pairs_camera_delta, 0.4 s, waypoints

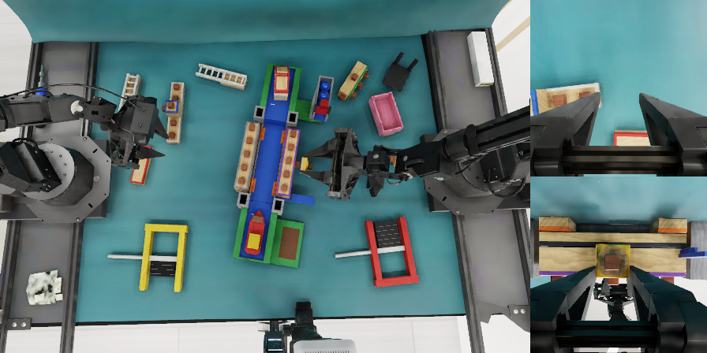R 98 -27 759, -84 -2 55, -16 97 -20, 30. L -236 -72 758, 50 24 83, -15 97 -19, 37. Camera 800, 0 -21 -98

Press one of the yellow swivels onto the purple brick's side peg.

R: position x=-4 y=-1 z=-2 rotation rx=-0.1 ry=-0.3 rz=+0.3 grip=-15 | L: position x=+0 y=+0 z=+0 rotation rx=+0.0 ry=+0.1 rz=+0.0 grip=-1
